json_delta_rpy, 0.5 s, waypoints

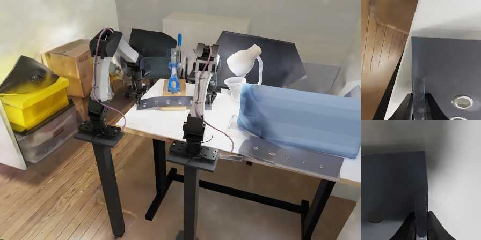R 439 -190 23, 0 -1 -100, 31 -95 1, 9. L 309 187 22, -3 2 -100, 32 -95 -3, 9. Camera -858 -477 816, 77 28 -57, 34 -94 0

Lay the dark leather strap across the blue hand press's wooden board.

{"right": {"position": {"x": -2.0, "y": 1.8, "z": -0.1}, "rotation": {"roll": 0.6, "pitch": 0.6, "yaw": 0.6}, "grip": 0.02}, "left": {"position": {"x": 3.5, "y": -2.4, "z": 0.9}, "rotation": {"roll": -1.1, "pitch": -0.8, "yaw": 0.6}, "grip": 0.02}}
